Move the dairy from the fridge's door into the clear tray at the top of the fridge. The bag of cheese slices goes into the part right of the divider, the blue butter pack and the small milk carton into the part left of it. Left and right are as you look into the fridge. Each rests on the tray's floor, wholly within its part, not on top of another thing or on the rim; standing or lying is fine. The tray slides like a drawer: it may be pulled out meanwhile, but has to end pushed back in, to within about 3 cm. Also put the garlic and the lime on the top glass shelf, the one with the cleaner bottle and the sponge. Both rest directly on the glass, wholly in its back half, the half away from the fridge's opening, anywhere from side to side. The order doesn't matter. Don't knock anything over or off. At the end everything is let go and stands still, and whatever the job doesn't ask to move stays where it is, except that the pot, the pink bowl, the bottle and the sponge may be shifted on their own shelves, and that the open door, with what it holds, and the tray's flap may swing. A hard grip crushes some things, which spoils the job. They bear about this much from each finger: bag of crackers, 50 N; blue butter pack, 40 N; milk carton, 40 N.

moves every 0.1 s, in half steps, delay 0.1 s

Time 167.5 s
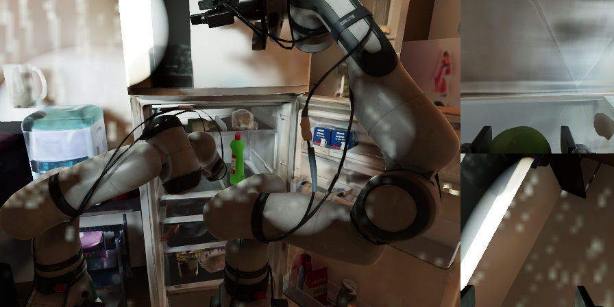C518 R478477443403511521487547413089e576563359 L453635591494527596600497507065e464566435

hold
hold
hold
hold
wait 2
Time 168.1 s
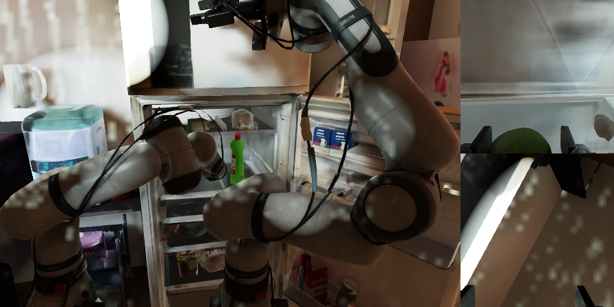C518 R478477443403511521487547413089e576563359 L452634591494527596600497507065e465566435

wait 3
L502492484504500496504
L502484466507502491500
L506478443509502487500
L510474428510504485500
